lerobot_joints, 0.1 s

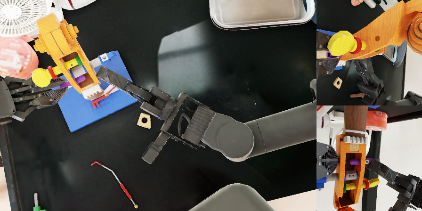R joints -26 -44 82 -118 56 45 -21, 433 13 169, 82 56 13, -16 0 99, 1. L joints -32 47 -29 -101 23 24 -74, 445 108 178, -4 -86 -51, -100 4 1, 15. Camera 190 1 928, 16 -8 -98, -46 -89 0
{"right_j1.pos": -26.0, "right_j2.pos": -44.5, "right_j3.pos": 82.3, "right_j4.pos": -117.7, "right_j5.pos": 56.3, "right_j6.pos": 44.8, "right_j7.pos": -21.0, "right_grip.pos": 1, "left_j1.pos": -32.2, "left_j2.pos": 46.8, "left_j3.pos": -29.0, "left_j4.pos": -101.2, "left_j5.pos": 22.6, "left_j6.pos": 23.7, "left_j7.pos": -74.4, "left_grip.pos": 14}

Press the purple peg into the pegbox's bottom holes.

{"right_j1.pos": -26.0, "right_j2.pos": -44.4, "right_j3.pos": 82.4, "right_j4.pos": -117.7, "right_j5.pos": 56.4, "right_j6.pos": 45.0, "right_j7.pos": -21.0, "right_grip.pos": 1, "left_j1.pos": -32.3, "left_j2.pos": 46.1, "left_j3.pos": -29.3, "left_j4.pos": -101.3, "left_j5.pos": 22.4, "left_j6.pos": 23.5, "left_j7.pos": -74.2, "left_grip.pos": 0}
